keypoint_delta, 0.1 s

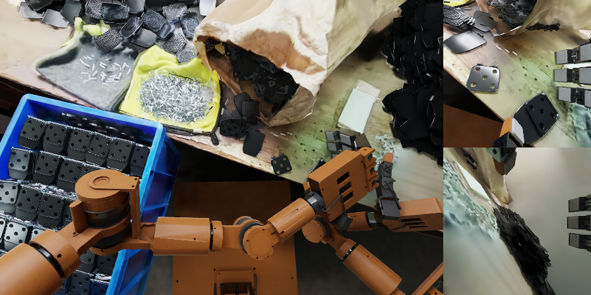R 499 533 58, 0 38 93, -100 -1 0, 114, tips -129 -30 147, -227 -162 111, -204 -195 108, -176 -221 95. L 280 611 28, -38 90 22, 25 -13 96, 90, tips -129 50 137, -182 148 118, -157 179 123, -129 202 111. Camera 636, 1 98 17, 100 -1 0

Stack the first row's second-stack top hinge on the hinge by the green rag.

Ri500500500m500500500r500500500 L500500500499501496501499505i499500500
